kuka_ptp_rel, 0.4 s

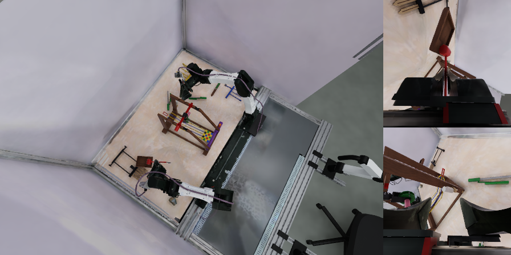R joints 4 116 88 -12 -56 11, 473 -123 173, 36 87 -34, 53 -49 -69, 79. L joints 20 72 47 -13 27 -72, 361 324 187, 81 -17 -56, 55 -11 83, 6. Camera 128 300 1298, 15 -24 -96, -84 -54 1

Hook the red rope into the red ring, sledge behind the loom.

R: GRIP(79.7)
L: PTP_REL {A1 -4.50, A2 10.04, A3 12.27, A4 -3.02, A5 -0.65, A6 -1.18}
L: GRIP(0.0)
